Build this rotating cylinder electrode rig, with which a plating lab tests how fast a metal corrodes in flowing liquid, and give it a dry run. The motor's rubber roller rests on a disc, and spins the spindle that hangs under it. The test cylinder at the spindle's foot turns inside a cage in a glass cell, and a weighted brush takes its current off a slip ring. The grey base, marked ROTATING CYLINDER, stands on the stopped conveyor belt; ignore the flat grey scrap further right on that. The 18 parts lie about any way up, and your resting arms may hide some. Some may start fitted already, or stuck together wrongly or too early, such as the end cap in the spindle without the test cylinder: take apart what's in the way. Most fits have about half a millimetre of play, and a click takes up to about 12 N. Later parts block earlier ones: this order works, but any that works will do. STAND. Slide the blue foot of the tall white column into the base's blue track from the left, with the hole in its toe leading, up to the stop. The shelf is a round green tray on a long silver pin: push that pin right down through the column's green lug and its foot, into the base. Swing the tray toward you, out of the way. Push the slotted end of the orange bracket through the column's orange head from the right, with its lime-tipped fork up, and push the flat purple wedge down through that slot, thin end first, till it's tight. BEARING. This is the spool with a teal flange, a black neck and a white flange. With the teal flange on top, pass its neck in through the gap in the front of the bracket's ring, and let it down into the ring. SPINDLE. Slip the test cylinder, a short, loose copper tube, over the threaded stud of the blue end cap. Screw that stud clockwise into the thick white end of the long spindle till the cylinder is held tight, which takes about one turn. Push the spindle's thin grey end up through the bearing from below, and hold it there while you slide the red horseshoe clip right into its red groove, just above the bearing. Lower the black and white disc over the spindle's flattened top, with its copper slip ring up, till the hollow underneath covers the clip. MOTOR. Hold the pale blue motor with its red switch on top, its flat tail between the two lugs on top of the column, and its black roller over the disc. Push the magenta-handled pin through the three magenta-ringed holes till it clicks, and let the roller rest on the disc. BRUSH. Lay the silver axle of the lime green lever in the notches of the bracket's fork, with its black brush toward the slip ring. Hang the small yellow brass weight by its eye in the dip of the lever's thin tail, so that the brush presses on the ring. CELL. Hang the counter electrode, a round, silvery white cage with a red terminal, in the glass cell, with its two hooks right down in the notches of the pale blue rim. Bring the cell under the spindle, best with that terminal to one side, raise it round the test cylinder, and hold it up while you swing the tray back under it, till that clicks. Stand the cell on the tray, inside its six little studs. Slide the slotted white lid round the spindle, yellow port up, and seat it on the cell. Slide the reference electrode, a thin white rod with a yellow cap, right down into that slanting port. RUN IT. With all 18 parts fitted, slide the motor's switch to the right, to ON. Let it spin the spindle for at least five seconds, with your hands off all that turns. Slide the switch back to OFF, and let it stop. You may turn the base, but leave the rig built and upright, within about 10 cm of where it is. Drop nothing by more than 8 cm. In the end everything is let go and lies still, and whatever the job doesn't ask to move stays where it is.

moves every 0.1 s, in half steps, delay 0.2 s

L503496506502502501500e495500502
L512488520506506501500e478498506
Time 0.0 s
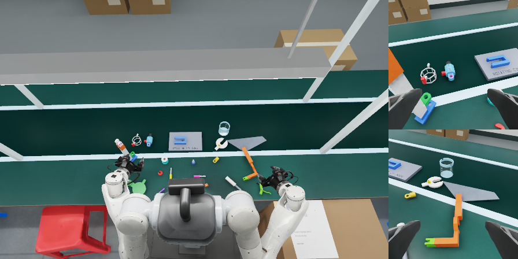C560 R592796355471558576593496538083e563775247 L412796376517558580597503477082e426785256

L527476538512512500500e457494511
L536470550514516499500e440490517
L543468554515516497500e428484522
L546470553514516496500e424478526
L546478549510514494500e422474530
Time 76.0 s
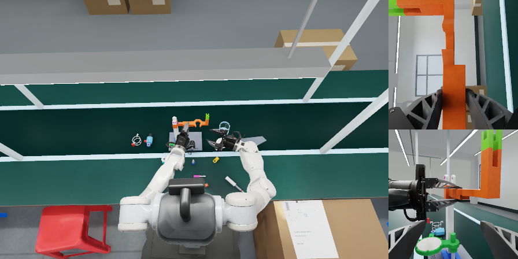C560 R517798412406485532532500595070e578773320 L486790428528500596499600501024e426790300

L487500502
L487500502
L483500502
L480500503
L477500504
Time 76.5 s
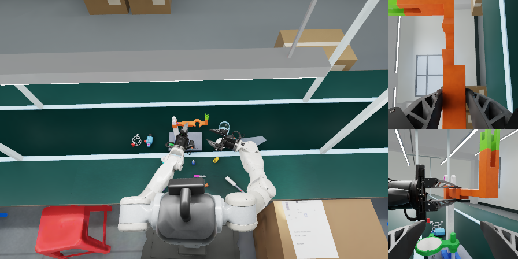C560 R517798412406485532532500595070e578773320 L486790428529500596499600500024e425790300

L500500500500500500490
L500500500
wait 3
L496500503500496500490
L495500504500494500490
L493500505500494500490
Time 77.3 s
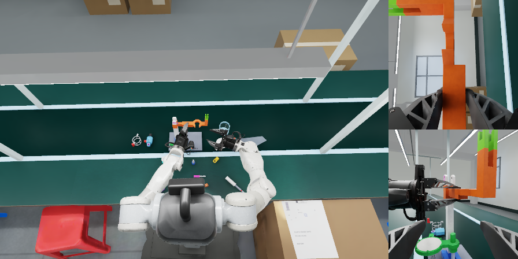C560 R517798412406485532532500595070e578773320 L485790428529500596499600500024e425790299

L491500504
L488500505
L485500503
L482500504
L480500503
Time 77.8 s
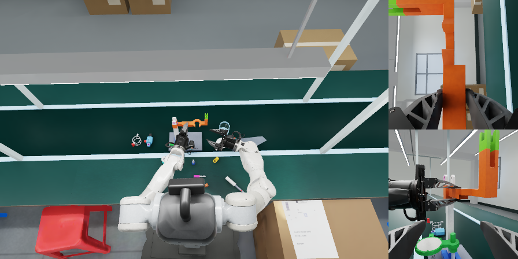C560 R517798412406485532532500595070e578773320 L485790428528500596499600500024e425790299

L500500500500500500490
L500500500
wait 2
L497500501
L494500503500496500490
L492500502
L490500501
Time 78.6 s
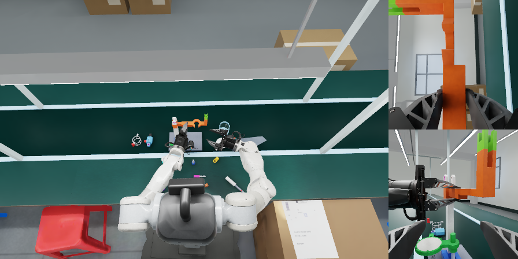C560 R517798412406485532532500595070e578773320 L484790428527500596499600500024e425790299

L491500500
L488500500
L487500502503500499490
L485500503
L487500502
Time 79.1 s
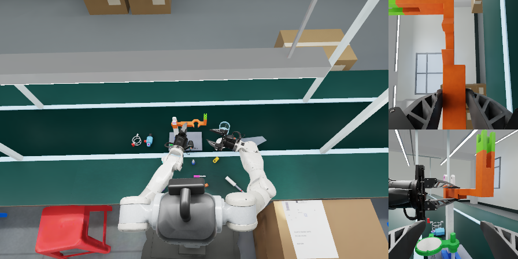C560 R517798412406485532532500595070e578773320 L483790428527499596499600501024e424790299

L491500500
L491500500
L488500500
L489500499
L488500500
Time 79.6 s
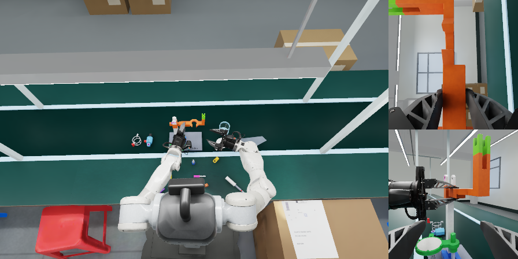C560 R517798412406485532532500595070e578773320 L481790428527499596499600501024e423790298

L491500500
L491500500
L490500501
L491500500
L488500500
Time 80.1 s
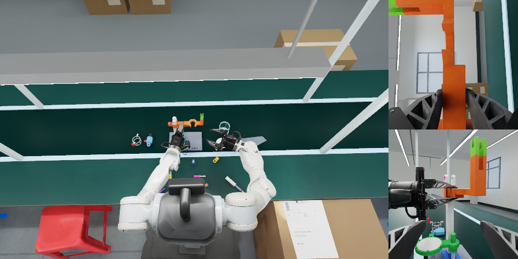C560 R517798412406485532532500595070e578773320 L478790428527499596499600501024e422790298

L491500500
L493500501
L493500501
L492500502
L492500502
L493500501
L493500501
L492500502
L492500502
L492500502
L492500502500500500516
L492500502500500500516
L495500502500500500513
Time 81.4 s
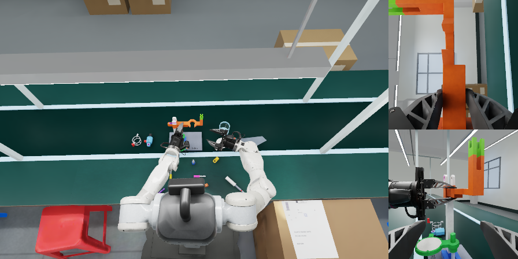C560 R517798412406485532532500595070e578773320 L478790428528499596499600501025e421790298

L505500498
L505502498
L504502500
L503500499
hold
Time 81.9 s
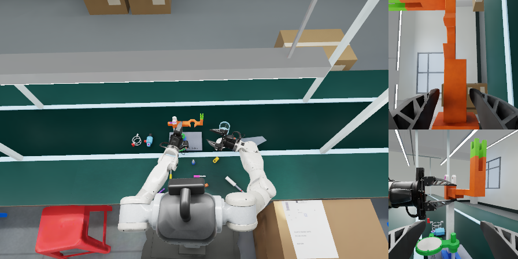C560 R517798412406485532532500595070e578773320 L477790428527499596499600501038e421790298

hold
hold
hold
R485506485500496491500 L492502473
R473514471503490483500 L484502446
R458522456505484478493 L463500434490496485500
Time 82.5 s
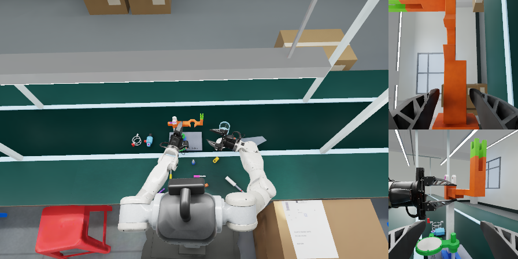C560 R516799411406487531532499595070e579773319 L477790426528499596499600501038e419789294

R451528452506482473493 L449492435484494471500
R434536434507476463488 L444490453477492462500
R421542420509470455492 L443492471471490457500
R412540410512466454489 L442486477472490455500
R413538413512468454492e501500498 L442490477472490455500
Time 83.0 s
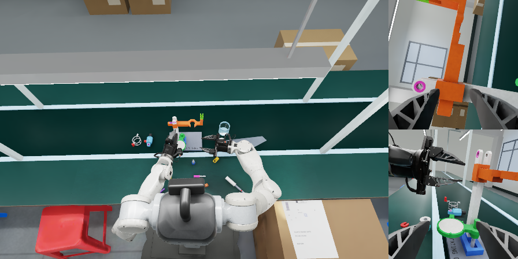C560 R501808397402516513511487598057e583771317 L465790413525510596526595484038e415788280

R413538413511468456488e490506506 L439490478472490455500
R411536414511468456492 L439490478471490454500
R412538415512468454489 L439492478471490454500
R411534417511468456492 L441490479472490455500
R411536414509466455488 L439492478472490455500e502498488
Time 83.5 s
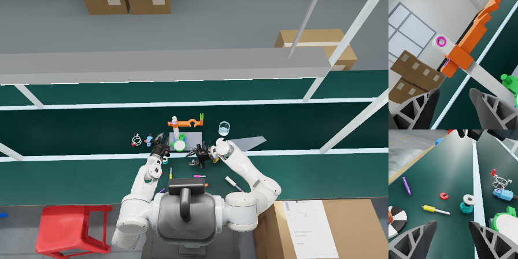C560 R480820375418557491476481595039e579771321 L451789407525526593564567464038e416788272

R412536415511466456492e416516552 L439492478472490455500e499498493
R414538416512468454495e398514551 L439494478471490457500
R413538413509468455500 L441494479470490456500
R424534426508470461500 L448492483476492461500
R441532442509476464500 L453494485480492466500
